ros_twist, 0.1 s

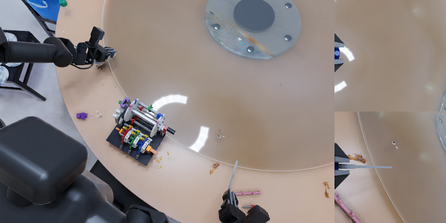R 232 -464 148, 67 21 -72, -2 -95 -30, 12. L 552 359 65, 69 -13 -71, -18 -98 0, 18. Camera 162 -221 1010, 26 16 -95, 52 -85 0

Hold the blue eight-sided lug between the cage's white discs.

right_twist: {linear: {x: 0.081, y: 0.101, z: 0.043}, angular: {x: 0.26, y: 0.10, z: 0.63}}
right_gripper: {position: 0.000}
left_twist: {linear: {x: 0.000, y: 0.000, z: 0.000}, angular: {x: 0.00, y: 0.00, z: 0.00}}
left_gripper: {position: 0.000}
